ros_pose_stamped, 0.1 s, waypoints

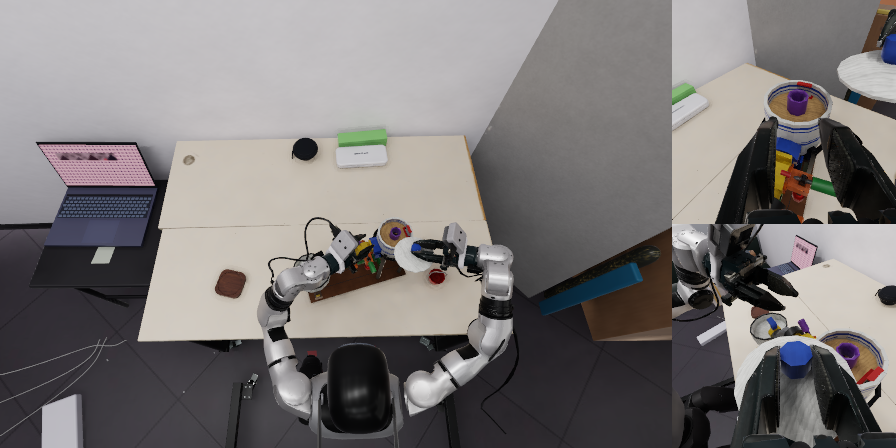R 317 -154 359, 30 91 -29, 93 -35 -13, 22. L 350 -36 328, 56 -79 -26, -81 -58 1, 30. Camera 20 39 1116, 44 0 -90, -2 -100 -1
right_pose: {position: {x: 0.3173, y: -0.1536, z: 0.3587}, orientation: {x: -0.681, y: -0.424, z: -0.460, w: 0.381}}
right_gripper: {position: 0.0223}
left_pose: {position: {x: 0.3500, y: -0.0355, z: 0.3280}, orientation: {x: 0.706, y: -0.360, z: 0.541, w: 0.280}}
left_gripper: {position: 0.0300}

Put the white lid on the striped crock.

right_pose: {position: {x: 0.3718, y: -0.1337, z: 0.3489}, orientation: {x: -0.684, y: -0.369, z: -0.521, w: 0.352}}
right_gripper: {position: 0.0092}
left_pose: {position: {x: 0.3498, y: -0.0361, z: 0.3277}, orientation: {x: 0.706, y: -0.360, z: 0.542, w: 0.279}}
left_gripper: {position: 0.0303}
